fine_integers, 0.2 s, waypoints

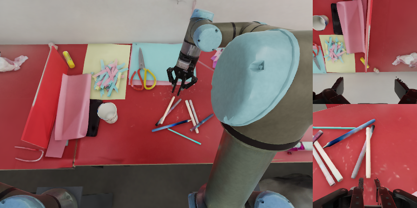R 455 -121 26, -50 25 -83, 44 90 0, 20. L 372 380 406, 45 1 -89, 1 100 1, 87. Camera 70 -22 754, 41 -1 -91, -2 -100 1
45478,-12070,2592,-5813,-24905,-1760,2049,37199,37958,40633,211,26761,154,8736

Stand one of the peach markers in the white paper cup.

45506,-12069,1946,-5813,-24906,-1759,1989,37200,37960,40636,211,26761,155,8738
